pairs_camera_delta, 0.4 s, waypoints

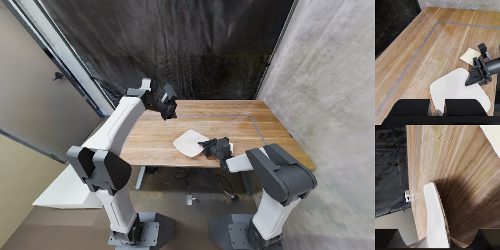R 79 139 699, -43 -27 86, 23 89 39, 37. L -71 -44 590, 71 13 69, 38 75 -54, 0. Camera 650, -2 -69 -72

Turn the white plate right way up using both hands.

R: position x=+31 y=+32 z=-19 rotation rx=-0.1 ry=+2.4 rz=-1.7 grip=-1 | L: position x=+11 y=+10 z=+9 rotation rx=-3.2 ry=-3.0 rz=-2.5
